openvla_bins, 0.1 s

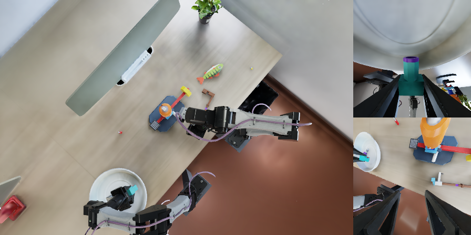R 63 48 943, -41 25 88, 42 -80 42, 48. L -225 361 1048, 34 -14 93, -46 -89 3, 36. Camera 1176, 0 -10 -100

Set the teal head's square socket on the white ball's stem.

127 129 129 117 121 131 138 130 121 125 133 124 142 0
